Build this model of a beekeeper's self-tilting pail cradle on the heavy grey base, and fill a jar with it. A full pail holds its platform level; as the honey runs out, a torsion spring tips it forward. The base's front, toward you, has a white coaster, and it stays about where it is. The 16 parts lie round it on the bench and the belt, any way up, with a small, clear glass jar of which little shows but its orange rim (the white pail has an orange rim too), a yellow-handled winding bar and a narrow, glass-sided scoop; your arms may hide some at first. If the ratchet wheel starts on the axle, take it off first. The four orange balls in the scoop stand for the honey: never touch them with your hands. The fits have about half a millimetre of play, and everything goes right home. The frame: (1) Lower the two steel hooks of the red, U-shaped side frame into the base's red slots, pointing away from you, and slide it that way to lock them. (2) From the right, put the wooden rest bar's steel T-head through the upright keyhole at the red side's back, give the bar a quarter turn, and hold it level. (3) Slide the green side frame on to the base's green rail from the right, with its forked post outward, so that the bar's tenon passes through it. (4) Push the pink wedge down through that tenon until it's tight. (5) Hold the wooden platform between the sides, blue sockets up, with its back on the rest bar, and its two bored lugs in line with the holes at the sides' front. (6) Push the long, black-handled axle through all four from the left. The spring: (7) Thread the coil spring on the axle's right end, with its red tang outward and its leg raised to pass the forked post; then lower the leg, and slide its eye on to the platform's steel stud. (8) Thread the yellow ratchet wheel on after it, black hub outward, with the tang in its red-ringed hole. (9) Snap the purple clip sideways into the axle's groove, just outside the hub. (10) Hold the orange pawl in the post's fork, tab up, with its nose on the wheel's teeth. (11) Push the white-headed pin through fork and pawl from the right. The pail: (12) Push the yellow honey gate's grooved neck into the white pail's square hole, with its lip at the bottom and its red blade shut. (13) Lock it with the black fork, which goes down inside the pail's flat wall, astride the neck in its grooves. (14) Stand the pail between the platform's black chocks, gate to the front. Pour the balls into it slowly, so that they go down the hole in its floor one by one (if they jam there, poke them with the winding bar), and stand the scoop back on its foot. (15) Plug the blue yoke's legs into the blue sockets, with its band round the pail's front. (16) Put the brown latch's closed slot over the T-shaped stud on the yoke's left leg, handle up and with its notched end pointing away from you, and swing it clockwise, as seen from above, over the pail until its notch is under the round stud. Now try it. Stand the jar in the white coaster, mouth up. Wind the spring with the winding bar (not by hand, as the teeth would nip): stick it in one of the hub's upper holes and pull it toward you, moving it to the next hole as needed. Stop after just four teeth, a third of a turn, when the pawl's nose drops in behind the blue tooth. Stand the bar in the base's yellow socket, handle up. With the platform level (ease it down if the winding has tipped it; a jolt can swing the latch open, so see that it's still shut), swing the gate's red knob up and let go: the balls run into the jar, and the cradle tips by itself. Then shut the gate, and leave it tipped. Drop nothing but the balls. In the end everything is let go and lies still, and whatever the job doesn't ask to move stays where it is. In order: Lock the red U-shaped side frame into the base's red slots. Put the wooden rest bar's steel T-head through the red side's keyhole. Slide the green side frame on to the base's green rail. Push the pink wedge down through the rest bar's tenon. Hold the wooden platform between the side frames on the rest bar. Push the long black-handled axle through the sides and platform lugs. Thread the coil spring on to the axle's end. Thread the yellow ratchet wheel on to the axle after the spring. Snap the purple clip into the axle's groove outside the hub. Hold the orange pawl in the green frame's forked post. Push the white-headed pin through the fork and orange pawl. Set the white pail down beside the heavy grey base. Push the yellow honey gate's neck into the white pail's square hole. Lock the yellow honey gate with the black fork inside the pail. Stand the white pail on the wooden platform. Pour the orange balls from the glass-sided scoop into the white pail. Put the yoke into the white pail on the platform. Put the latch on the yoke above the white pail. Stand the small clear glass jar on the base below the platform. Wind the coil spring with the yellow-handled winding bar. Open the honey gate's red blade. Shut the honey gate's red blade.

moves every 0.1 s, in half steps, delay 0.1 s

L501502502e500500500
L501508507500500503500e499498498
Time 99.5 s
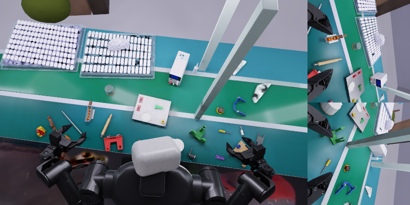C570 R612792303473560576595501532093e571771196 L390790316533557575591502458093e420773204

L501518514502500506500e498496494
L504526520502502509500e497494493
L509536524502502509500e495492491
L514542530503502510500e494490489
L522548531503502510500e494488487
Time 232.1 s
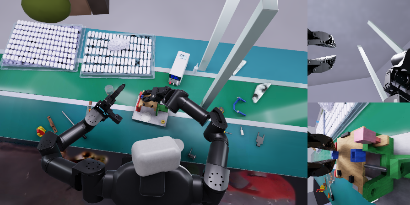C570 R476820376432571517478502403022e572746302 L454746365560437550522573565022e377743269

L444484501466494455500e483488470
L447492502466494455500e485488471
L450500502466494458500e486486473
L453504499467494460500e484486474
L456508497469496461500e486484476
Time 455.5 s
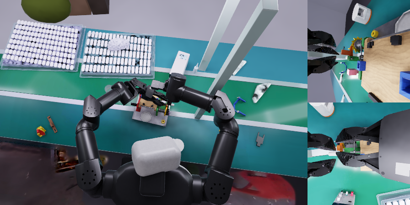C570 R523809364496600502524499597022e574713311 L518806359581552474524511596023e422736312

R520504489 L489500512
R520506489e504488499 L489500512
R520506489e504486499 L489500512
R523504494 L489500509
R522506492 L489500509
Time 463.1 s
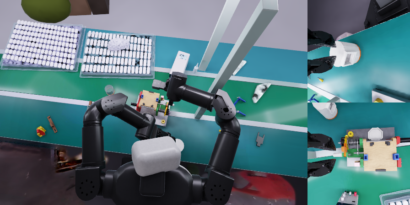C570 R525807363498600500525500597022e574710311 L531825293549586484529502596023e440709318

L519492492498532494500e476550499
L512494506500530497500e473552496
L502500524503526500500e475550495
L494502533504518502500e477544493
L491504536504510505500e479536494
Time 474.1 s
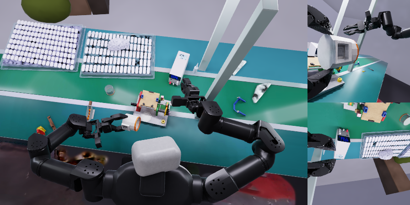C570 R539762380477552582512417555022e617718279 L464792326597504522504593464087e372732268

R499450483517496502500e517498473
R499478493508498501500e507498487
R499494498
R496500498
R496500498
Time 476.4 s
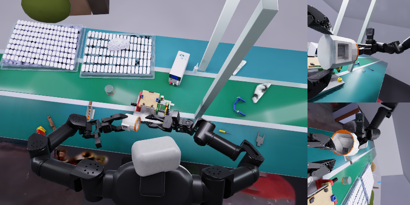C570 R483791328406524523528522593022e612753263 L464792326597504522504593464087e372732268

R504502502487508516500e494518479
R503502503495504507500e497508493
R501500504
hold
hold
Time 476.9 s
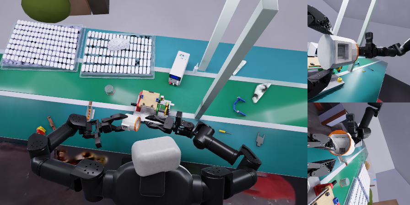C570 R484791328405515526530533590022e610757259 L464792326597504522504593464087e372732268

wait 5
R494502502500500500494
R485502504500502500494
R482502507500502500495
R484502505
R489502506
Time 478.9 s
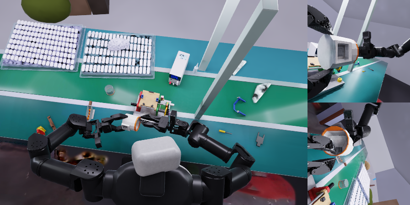C570 R476792330405514527530534589017e605761262 L464792326597504522504593464087e372732268

R493502503
R494502502
R495502504
R494502505
R493502503
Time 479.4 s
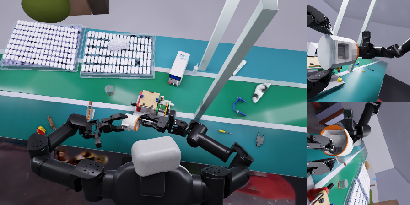C570 R474793331405514527530534589017e604762262 L464792326597504522504593464087e372732268

R497502503502502499483
R498502501500502500484
R500500500500500500490
hold
hold
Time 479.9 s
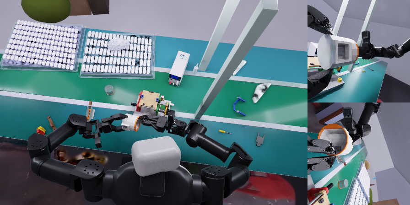C570 R474793331405515528531533589003e603762263 L464792326597504522504593464087e372732268

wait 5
L500500500500500500514
L500500500500500500506
L500500500500500500505
hold
hold
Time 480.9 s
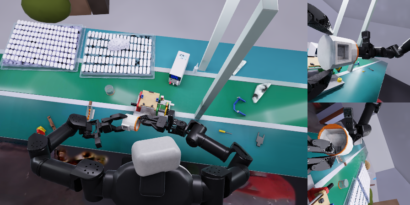C570 R474793331405515527531533589003e603762263 L464792326597504522504593464091e372732267

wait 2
L490500498
L481500495
L473502496
L475504497
L477504498
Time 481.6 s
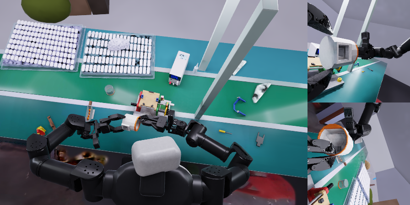C570 R474793331405515527531533589003e603762263 L461791325598503522505593464092e371731267

L480502498
L483502498
L484502500
L486504499
L486504499
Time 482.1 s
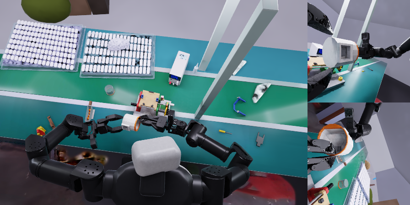C570 R474793331405515527531533589003e603762263 L458791325598503522505593464092e371730266

L486502499
L486502499
L486502499
L487502500
L487502500
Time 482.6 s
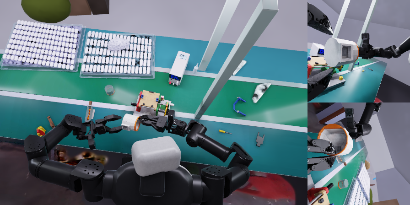C570 R474793331405515527531533589003e603762263 L455791324598503522505593464092e371730266

L489502499
L489502499
L487502500
L487502500
L487502500
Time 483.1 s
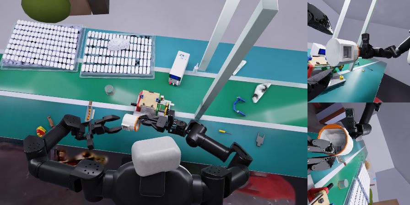C570 R474793331405515527531533589003e603762263 L454791324598503522505593463092e370730265

L489502499
L490502500
L493502501
L494502499
L496502501
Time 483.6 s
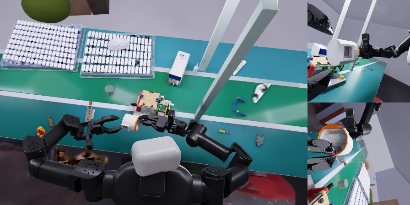C570 R474793331405515527531533589003e603762263 L452791323598503522505593463092e370729265

L496502501
L497502500
L497502500
L496502501
L497502500
L497502500
L497502500
L497502500
L497502500
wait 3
R503496500e504494502
R511484504496502495498e518480509
R523472502490506490498e535456515
R535460495487506484498e548434518
R544460475485504479498e555418514
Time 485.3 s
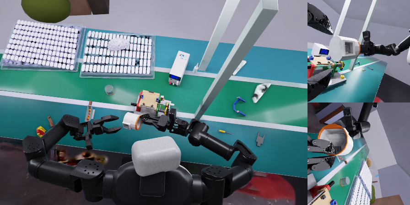C570 R478788331407522530537538585003e609753264 L452791323597504522504593464092e370729265

R553462457483506473498e559404506
R560470434480504469498e557398495
R566478413480502465498e553398480
R569488401481502464498e545406469
R567490395485502466498e538418461
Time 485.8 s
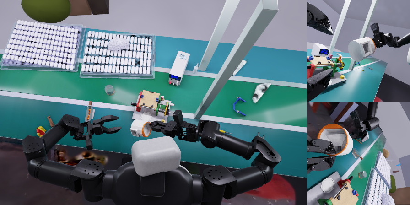C570 R492783317418550528551541576003e621734263 L452791323597504522504593464092e370729265

R562498401489500470498e529432459
R547498421491498476498e518452465
R529500450494498487498e509472480
R512498483e505488491
R506502498
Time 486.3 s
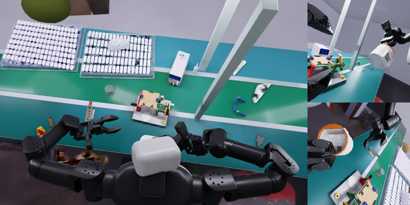C570 R504782298429567523558537572003e627720256 L452791323597504522504593464092e370729265

hold
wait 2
R498504507497504500498e498506510
R486510524491512502498e490518529
R472522545483522501498e477532557
R467544560475530497498e463542581
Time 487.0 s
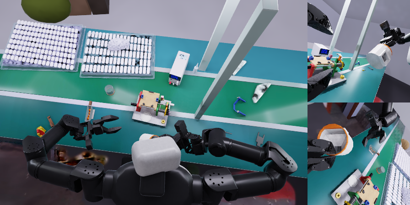C570 R502783301431568524563540567003e625722260 L452791323597504522504593464092e370729265

R465568562467534491498e448544598
R472598551460536479498e433540608
R485620535457536466498e418534612
R504632515458532454498e406524607
R523628497462526446498e401514598
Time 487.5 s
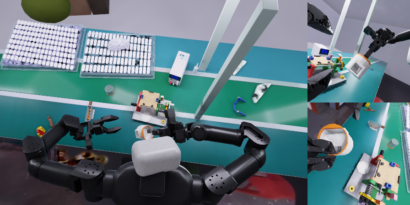C570 R497806313453586519587541528003e610731283 L452791323597504522504593464092e370729265

R541612487468522441498e401506585
R548584487476516442498e410500567
R545556489484510454498e430496547
R530530496491506473498e457496527
R514512501498502488498e483496511
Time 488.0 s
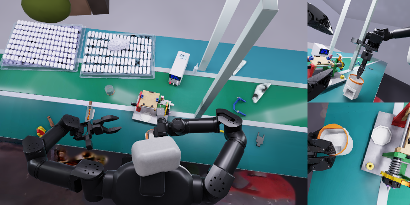C570 R507828310499600500600501506003e590733301 L452791323597504522504593464092e370729265

R504504502
hold
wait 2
R500506503
R498508501
R499510498
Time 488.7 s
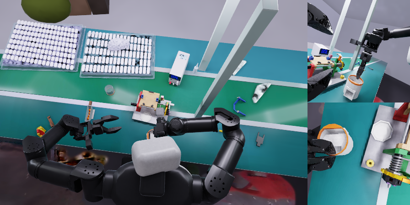C570 R508829311501600501600499505003e588732302 L452791323597504522504593464092e370729265

R500510497
R500510497e495490507
R499508498e493488508
R501506502
R501508502
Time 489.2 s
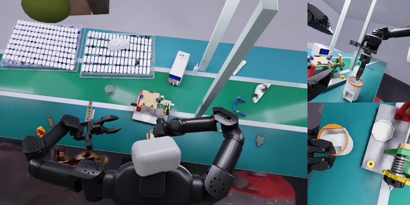C570 R508831310500600501600500506003e587732303 L452791323597504522504593464092e370729265

R500510500
R500510497
R500508497
R499506498
R499506498
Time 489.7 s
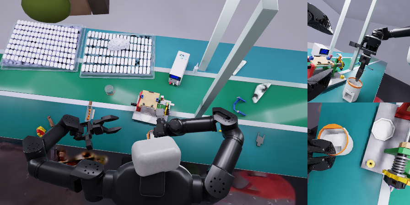C570 R508833311501600501600499505003e587732303 L452791323597504522504593464092e370729265

R499508498
R500510497
R500506497e495494504
R500504497e495492504
R500504497
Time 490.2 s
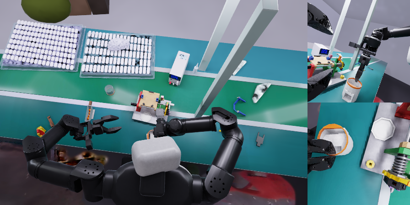C570 R508833311500600501600500505003e586732303 L452791323597504522504593464092e370729265

R500504497
R500504497
R500504497
R500504497
R500504497
R500504497
R500504497
R500504497
R500504497
R500504497
R502504496 L490516498501500507500e497496497
R502504496 L462554492504498527500e490484485
R500504497 L415602481506498552500e484466467
R500504497 L359636472506494575500e477452449
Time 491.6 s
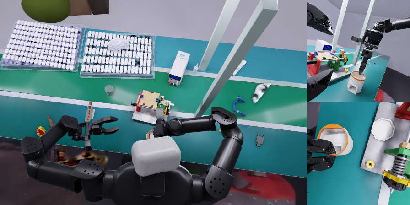C570 R508833311500600501600499506003e586732303 L446799322596517522491594466092e369726262

R502504496 L303650466506490590500e477442434
R502504496 L249638454504486600500e480436421
R502504496 L209612442502482604500e486434413
R502504496 L193570429499478601500e494438407
R502504496 L202528417499476594500e501446406
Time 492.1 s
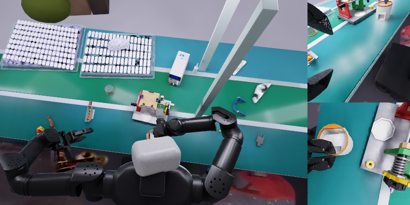C570 R508833311500600501600499506003e586732303 L386833312546583532425556464092e365712245

R500504497 L231492412500476582500e509454413
R500504497 L280470413500476567500e514462425
R502504496 L342466425499480550500e512472442
R502504496 L410476452500488528500e509486464
R502504496 L471490483500496510500e504494486
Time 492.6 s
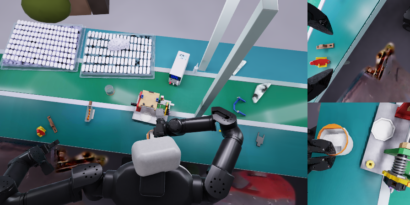C570 R508833311500600501600499506003e586732303 L328830293483592534415503448092e367702227

R502504496 L497498497
R502504496
R502504496
R502504496
R502504496
R502504496
R502504496
R502504496
R502504496
R502504496
R502504496
R502504496
R502504496
R502504496 L490506510503498500500e498508510
R502504496 L465520533510496502500e491526530
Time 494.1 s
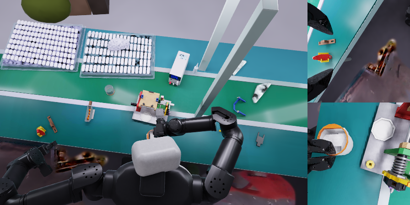C570 R508833311500600501600499506003e586732303 L326829292480592534415501447092e367703226

R502504496 L434536561516494507500e485548558
R502504496 L412538582518496513500e486560578
R502504496 L405528592521500519500e493562583
R502504496 L418512587519502521500e498554574
R502504496 L448504557510502515500e501536548
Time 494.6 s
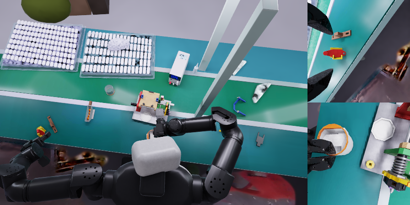C570 R508833311500600501600499506003e586732303 L308835311470582549416502445092e364713240

R502504496 L479504522502502506500e502516522
R502504496 L493502503
R502504496
R502504496
R502504496
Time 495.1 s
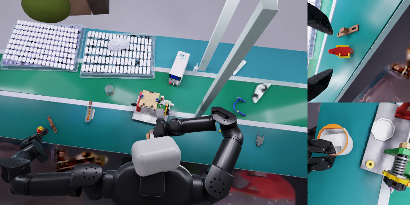C570 R508833311500600501600499506003e586732303 L303835316467579551416500446092e365716245

R502504496
R502504496
R502504496
R502504496
R502504496
R502504496
R502504496
R502504496
R502504496
R502504496 L500500500500500500463
R502504496 L500500500500500500463
R502504496 L500500500500500500468
R502504496 L500500500500500500482
R502504496 L500500500500500500495
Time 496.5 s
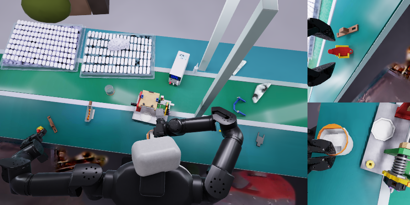C570 R508833311500600501600499506003e586732303 L303835316467579551416500446058e365717245

R502504496
R502504496
R502504496
R502504496 L498510504
R502504496 L496520511502502499500
R502504496 L494526515
R502504496 L492518506
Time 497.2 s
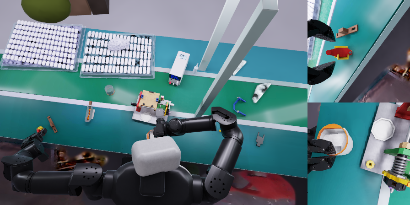C570 R508833311500600501600499506003e586732303 L303837318468579552416501446056e365719248

R502504496 L493516508
R502504496 L492518509
R502504496 L493520511
R502504496 L492518509
R502504496 L492512506
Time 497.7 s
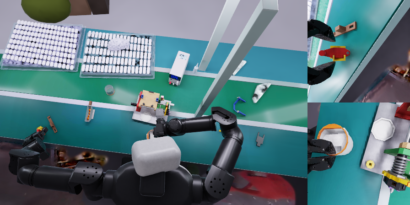C570 R508833311500600501600499506003e586732303 L301842321468579552416501446056e367724254

R502504496 L494510505
R502504496 L494510505
R502504496 L495508504
R502504496 L498504501500502500460
R502504496 L497500497500502500460
